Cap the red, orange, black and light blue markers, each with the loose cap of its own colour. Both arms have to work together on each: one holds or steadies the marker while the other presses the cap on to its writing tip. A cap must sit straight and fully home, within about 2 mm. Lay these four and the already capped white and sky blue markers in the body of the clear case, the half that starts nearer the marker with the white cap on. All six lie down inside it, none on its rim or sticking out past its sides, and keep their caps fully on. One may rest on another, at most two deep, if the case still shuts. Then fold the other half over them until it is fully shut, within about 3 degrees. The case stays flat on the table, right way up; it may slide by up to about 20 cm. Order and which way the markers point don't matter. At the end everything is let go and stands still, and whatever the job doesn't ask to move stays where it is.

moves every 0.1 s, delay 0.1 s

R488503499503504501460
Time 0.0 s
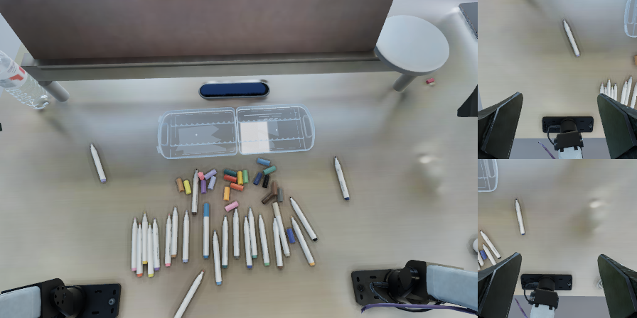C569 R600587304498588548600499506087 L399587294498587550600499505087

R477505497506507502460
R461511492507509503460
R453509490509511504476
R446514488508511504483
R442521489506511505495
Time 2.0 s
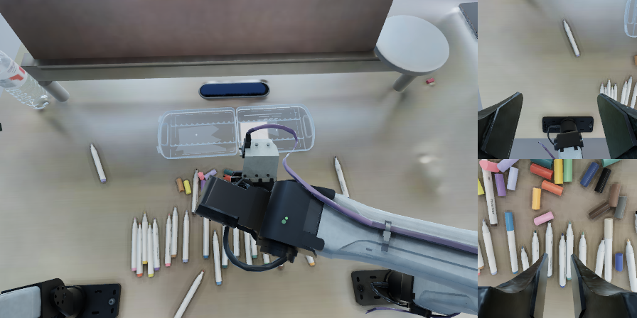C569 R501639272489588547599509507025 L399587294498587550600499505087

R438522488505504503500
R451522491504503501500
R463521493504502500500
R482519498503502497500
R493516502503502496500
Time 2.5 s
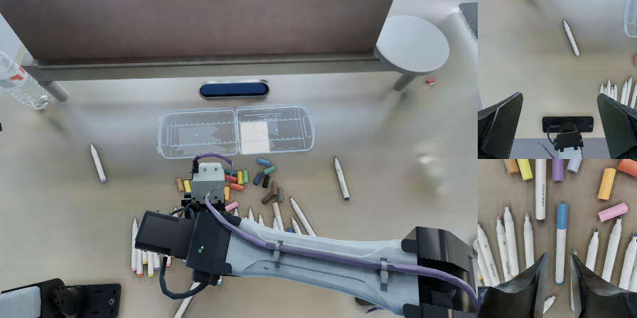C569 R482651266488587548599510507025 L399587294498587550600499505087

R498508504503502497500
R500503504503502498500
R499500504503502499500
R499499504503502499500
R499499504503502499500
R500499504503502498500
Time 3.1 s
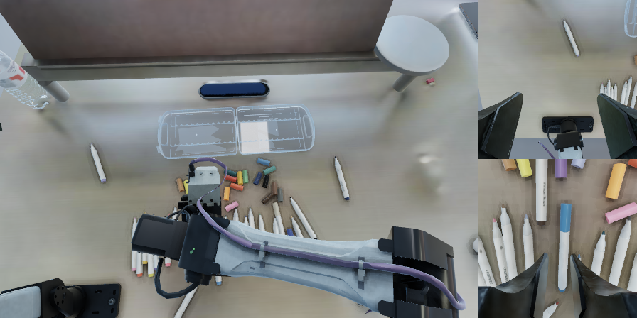C569 R481653266489587548599509507025 L399587294498587550600499505087

R500500503503502498500
R501501501
R504502499
R505501499
R504500499
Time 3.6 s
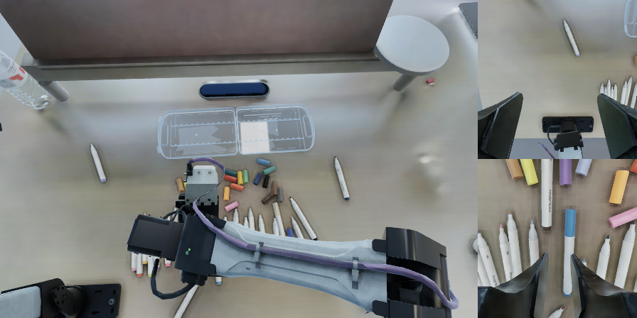C569 R480653267490586551599509505025 L399587294498587550600499505087

R503500499
hold
hold
hold
hold
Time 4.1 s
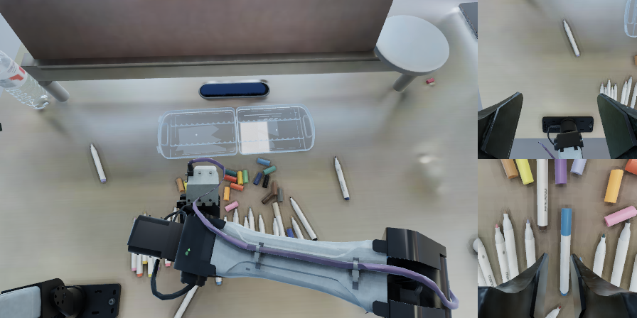C569 R481652267491586551600507505025 L399587294498587550600499505087

hold
R501507496499500499492 L505504503503498499500
R503514492499501498492 L510508506505497497500
R504519492499501497495 L520521505505496495500
R506521494499501496500 L528525503506496493500
R507519497499501496500 L535535501505497491500
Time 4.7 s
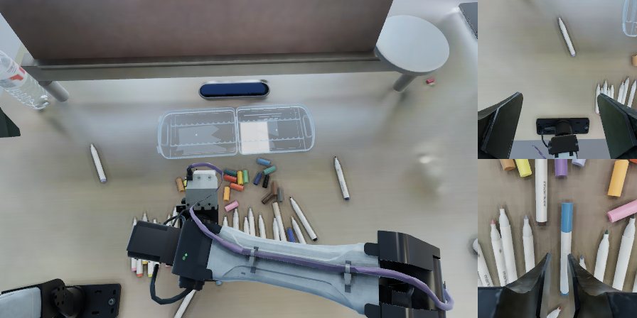C569 R481656265493586550600506505018 L405596294502588547600495506087

R508517500499501496500 L538541502504497490500
R507513500499501497500 L542547503503497489500
R507512500499500497500 L545549505503497488500
R507512500499500497500 L545549503502498488500
R507512500499501497500 L544548501502498488500
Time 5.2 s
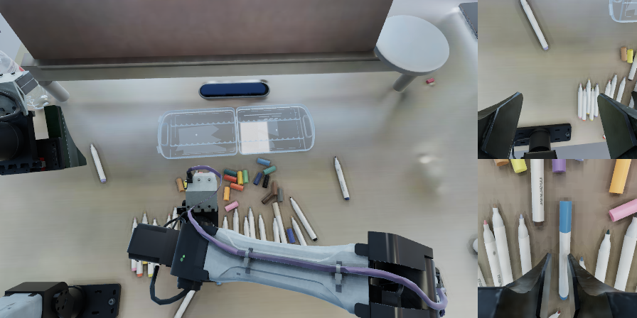C569 R481657265494586550600505505018 L421621290511591540599485506087

R507512500499500497500 L539541499501499489500
R507512500499500497500 L535535498501500490500
R507512500499500497500 L527524498501500492500
R506511500 L522520496500501493500
R506511500 L515510499501500494500
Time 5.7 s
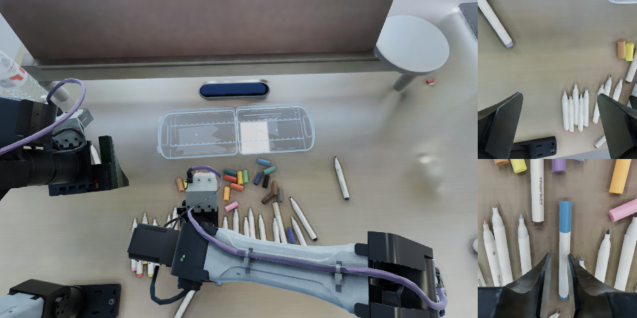C569 R481657265494586550600505505018 L432638286518592534598479506087

R506511500 L511503501501500495500
R506511500 L508498503502500496500
R506511500 L507498502501500497500
R506511500 L506498500501500497500
R506511500 L506499500
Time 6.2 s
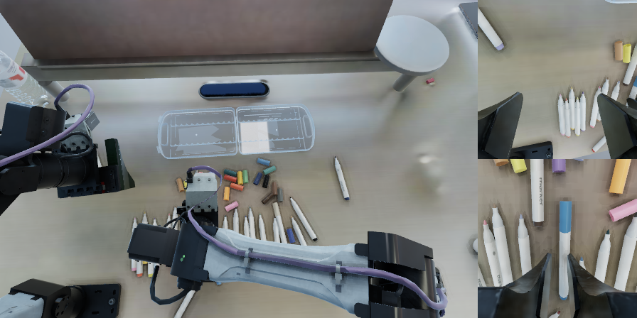C569 R481657265494586550600505505018 L433639286519591535597477506087

R506511500 L504499499
R506511500 L503499499
R506511500 L502499499
R506511500
R506511500
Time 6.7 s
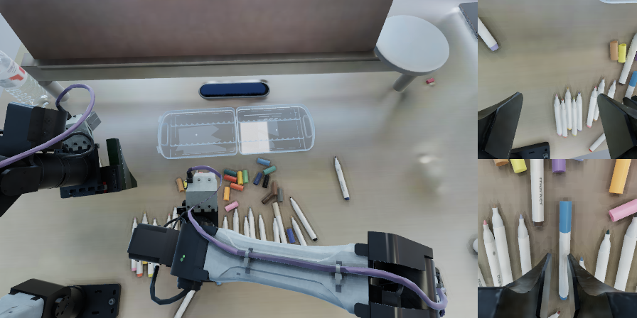C569 R481657265494586550600505505018 L434639286521591535597475506087

R506511500
R506511500
R506501500499500498507
R506491500499500499507
R503486500500500500505
R500481500500500502500
R499481501
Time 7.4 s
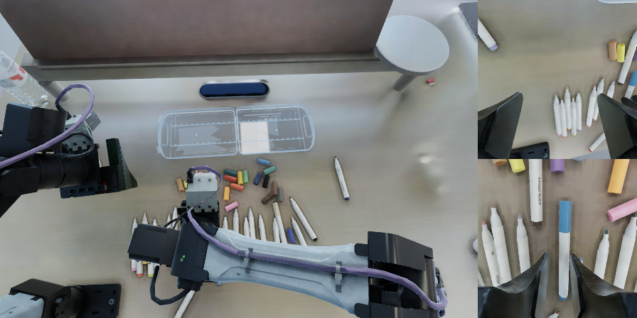C569 R482657265495586550600503505024 L434639286522591536597475506087

R497481501500500503500
R496481502500500503500
R496481502500500504500
R495480502500500504500
R494481501500500504500
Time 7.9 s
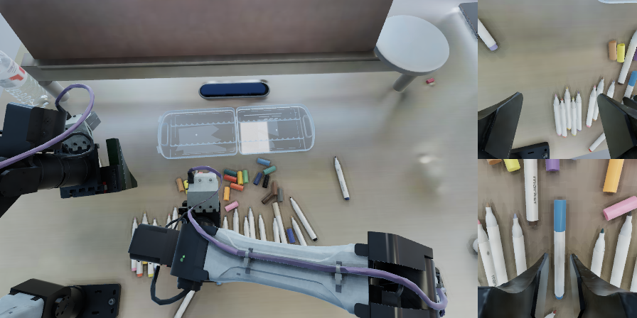C569 R482657265496587550600502505024 L434639286522591536597475506087

R494481501500500504500
R496484501500500504500
R499488500
R499490499
R499491499
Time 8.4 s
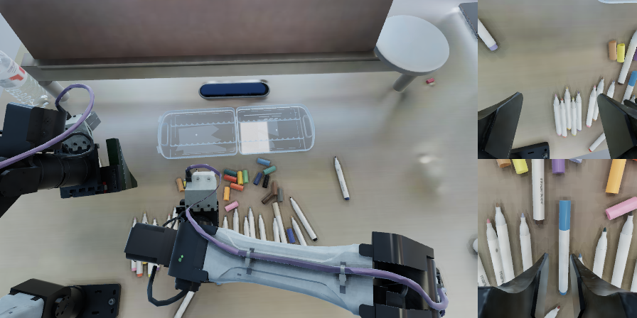C569 R481654265494586550600505505024 L434639286522591536597475506087

R499495499
hold
R501502499
R501502499
R501503499
R500502499
R501502499
R501502499
R501502500
R501502500
R501502500
R500502499
R501502500
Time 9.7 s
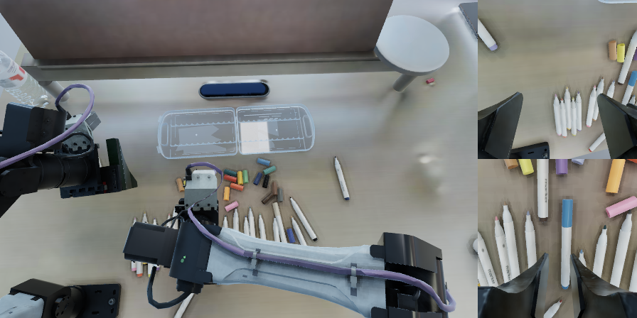C569 R481652265492586550600506505024 L434639286522591536597475506087

R501502500
R503510501500500497494
R504517501499501495494
R505521501499501494495
R506525500499500493500
R506528500499500493500
R507531500499501492500
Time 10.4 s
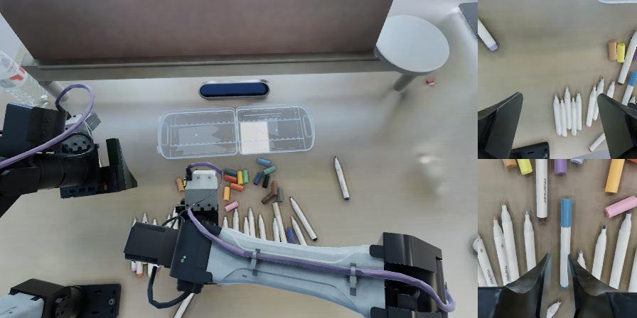C569 R481653265493586550600506505018 L434639286522591536597475506087

R506529500499501492500
R505526500499500493500
R505522500499500494500
R504519500499501495500
R504518500499501495500
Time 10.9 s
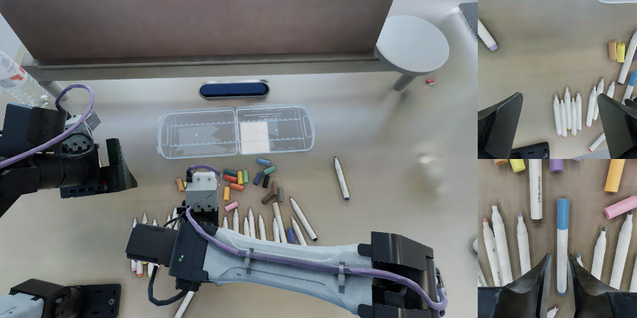C569 R482655265495587550600503505018 L434639286522591536597475506087

R504519500499500495500
R504516501500500496500
R502509501
R501503501
hold
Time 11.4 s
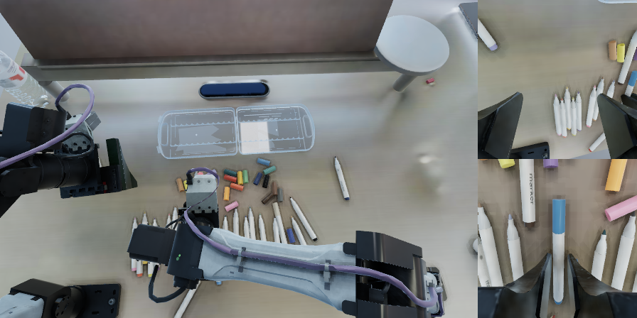C569 R483660265498587549600499505018 L434639286522591536597475506087

hold
R500500501500500500482 L499500500500500500460
R499498501500500501482 L499500500500500500460
R498498501500500501490 L500500500500500500460
R498498501500500501490 L500500500500500500476
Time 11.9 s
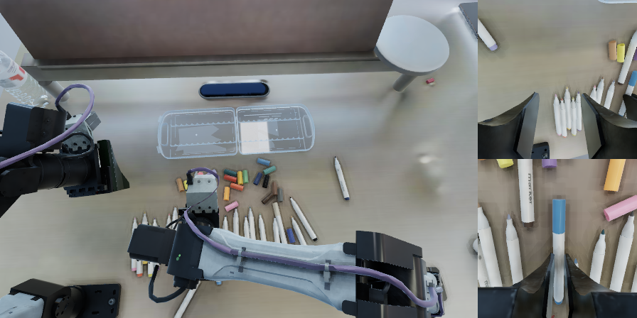C569 R483660265499587549600499505011 L434639286522591536597475506041

R497481501501500506490 L500500500500500500483
R495464502502500510490 L500500500500500500495
R499448510503497514490
R500431518505494519490
R514439538506493517490
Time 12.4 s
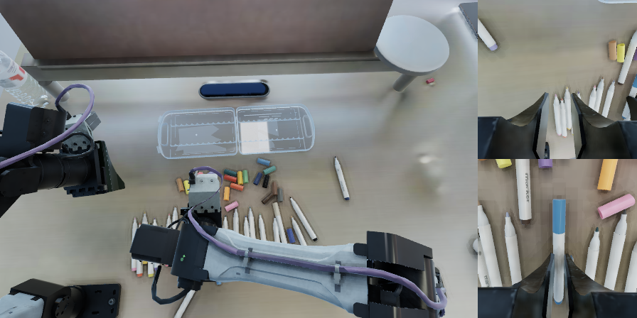C569 R485654265495587549600503506011 L434639286522591536597475506025

R525455556506494512490
R535476566506494506490 L512504503499496502500
R537488567506494503490 L525507506498493503500
R535488564506492504490 L547511506496495505500
R532482563507491506490 L560513508495497507500
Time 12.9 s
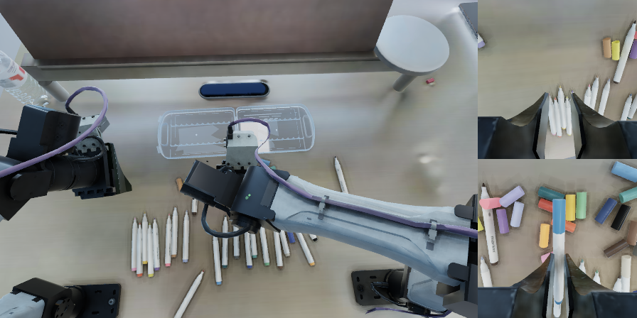C569 R505650289495586550600502506011 L442641284520593532597477505025

R531477566508491507490 L569510511497499507500
R532477568509491507490 L572508512498499507500
R533479567509491506490 L571507512499499508500
R534480566509491505490 L570509510498499509500
R533480566509492505490 L565509506498499509500
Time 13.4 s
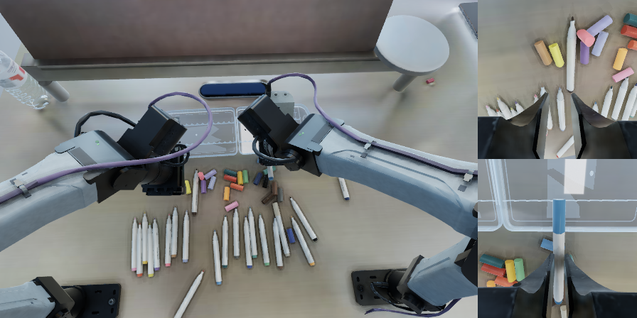C569 R524650314495586551600501508011 L475645287516595527599484496025

R533480566509493505490 L559509504497500509500
R527490557507496503490 L544513503497500509500
R519499551505498502490 L533517503497500509500
R504505535504497502490 L511523500495498511500
R495506522503496502490 L497526498494498511500
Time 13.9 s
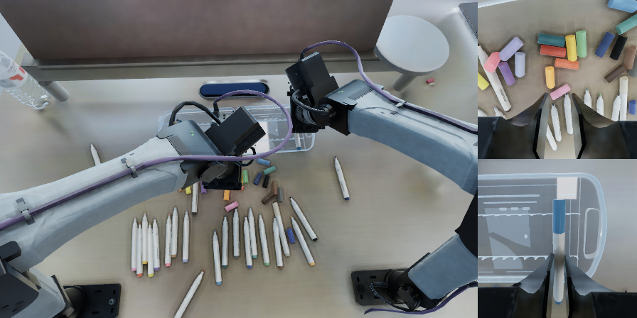C569 R541653331498587549600499506011 L498648289515596526599487492025

R490497516505496503490 L489521497495498510500
R488489517507497504490 L489515498497498508500
R488486518508498505490 L491511498498498507500
R488485518508498505490 L491511499498498507500
R488485518508498505490 L491511499498498507500
R488486517508498505490 L491511499497498507500
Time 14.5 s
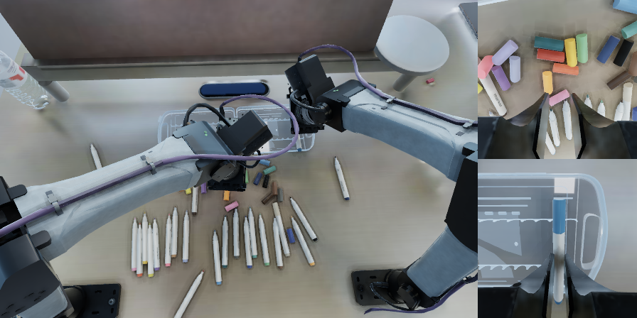C569 R540656331498588548600499508011 L497651289511597524599490493025

R490487515507498504490 L492509499498498506500
R493490511505499503490 L495505499498499504500
R496493506503499502490 L497501500
R498496503 L500499501
R499498500
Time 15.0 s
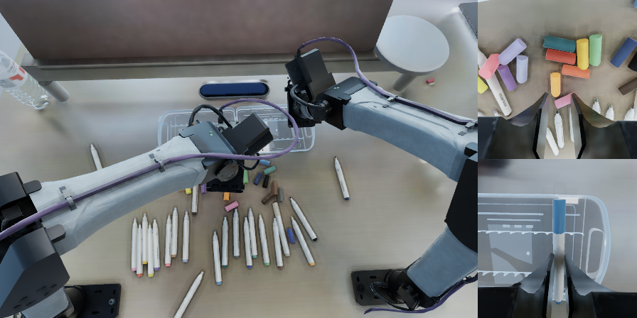C569 R538653335494585553600502509011 L495653288506598521600495494025

hold
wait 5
R504507498498501499490 L499508500499501502500
R506515497496501498490 L497517500498501504500
R507518496496501497490 L496520499497501505500
R507521496495501497490 L495519498497501504500
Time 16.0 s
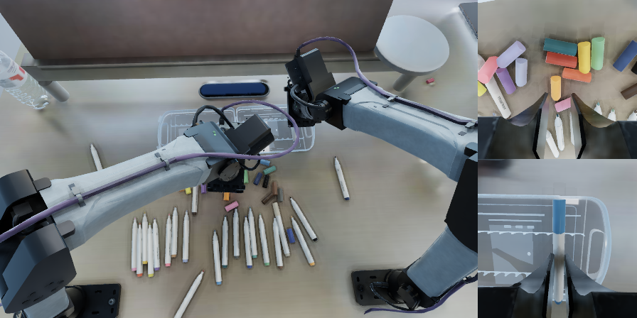C569 R538653335494585553600502510011 L495657288502598519600499494025

R507521496495501497490 L497513498498501503500
R506519496495501497490 L497510499
R506515496496501498490 L498507499
R506513497497501498490 L498505500
R505512497497501498490 L498504500
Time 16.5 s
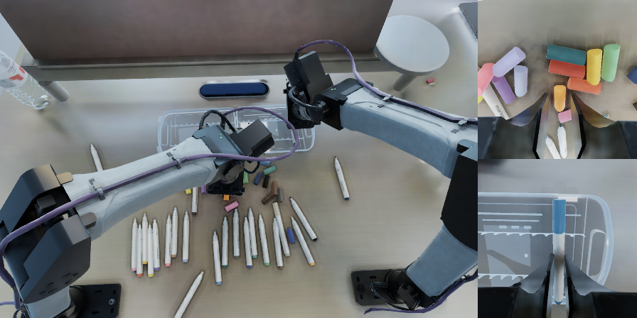C569 R538656335495586551600501509011 L494660288500599517600501494025

R506512497497501498490 L498504500
R505511497497501498490 L498504500
R504508497 L499504500
R502505497 L498504500
R501503497 L499504500
R501502497 L499504500
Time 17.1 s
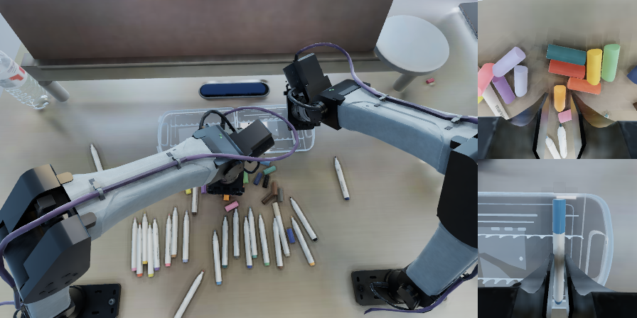C569 R539658335496587550600500509011 L494660288500599517600501494025

R501502497 L499504500
R501502497 L498504499
R501502497 L498504499
R501502497 L497504499
R501502498 L497504499
R501502497 L497504499
R501502498 L497504499
R501502498 L497504499
R501502498 L497504499
L497504499
L497504499
L497504499
L497504499
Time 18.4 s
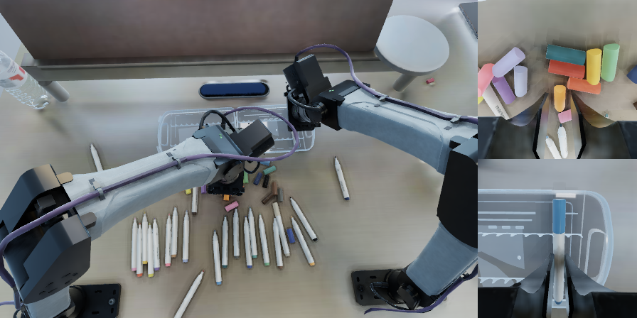C569 R539658334496587549600499509011 L494660288500599517600501494025

L497504499
R500500500500500501514 L498501499499500501476
R500500500500500501514 L498497499500500500476
R500500500500500500512 L497497500500500501489
R500498501 L497497499500500501490
R499482503504500502500 L498483500502500498490
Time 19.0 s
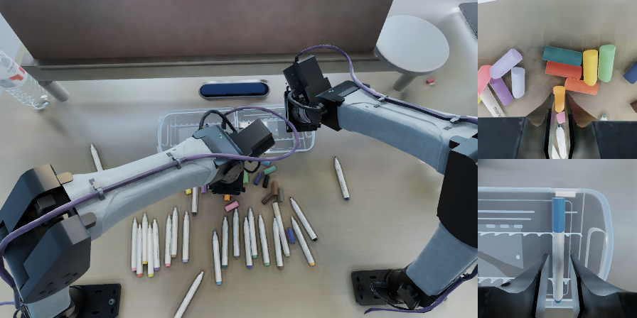C569 R540659334496587549600499509023 L495660288501598517600500493011

R498467504507500505500 L499468501505500495490
R497448497512501508500 L498449499507501489490
R496429491516503512500 L499431497509501482490
R490435471515502513500 L484430494507500479490
R482452455512501512500 L470440491503498479490
R478476438507499510500 L456461488499496483490
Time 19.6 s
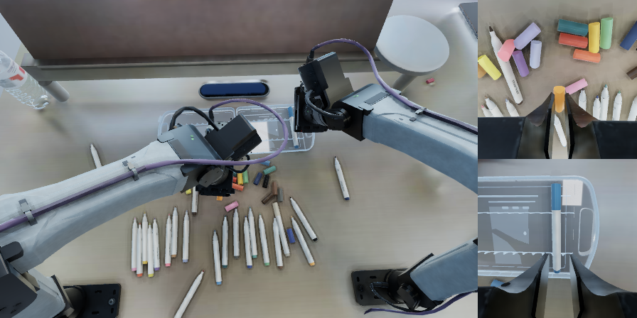C569 R541646327491583555600506508023 L489647285510597523599491494011

R476489434504500508500 L454475487496496486490
R480488438505502508500 L462481487496497487490
R481484442507504509500 L470481490498498487490
R483483441507504509500 L480482493500498488490
R484486440506505508500 L486483497501498489490
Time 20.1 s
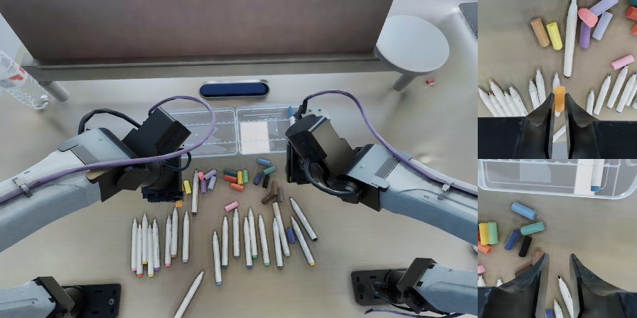C569 R532647293481583552598513516023 L466643280516597517598483505011

R485490441504503506500 L496484499502500491490
R487494443503502505500 L503484501502501491490
R492505456502500500500 L508484501503502492490
R497514468501499495500 L509484501503501492490
R501514487501501494500 L508484501503501492490
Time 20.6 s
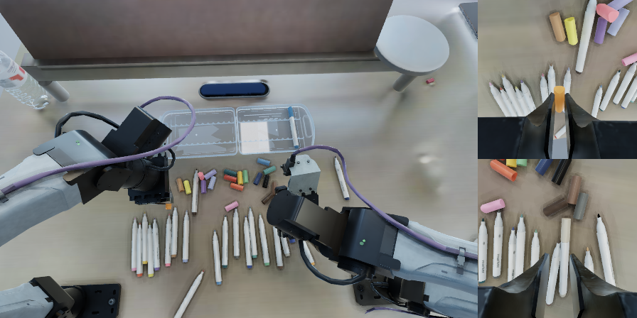C569 R525649269475584549596515523023 L463643279517597516598482506011

R504514497502503493500 L508484501503501492490
R505506503503504496500 L507486502503501493490
R503499504504503498500 L505491502502500496490
R502495503504502499500 L503496501
R501495503504502500500 L502498501
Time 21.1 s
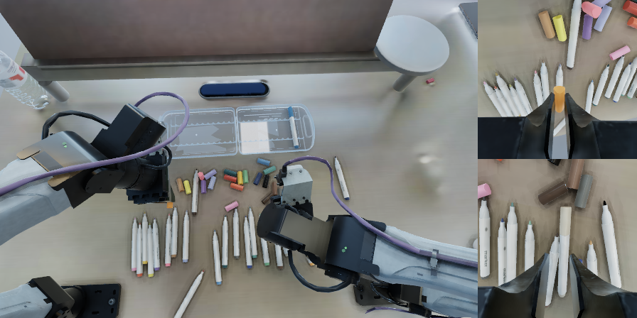C569 R526654268480586548597510522023 L464640279523596518597476505011

R501495503504502500500 L502498501
R501495503504502500500 L501498502
R501495503504501500500 L501498502
R500495503 L501498502
R500496502 L501498502
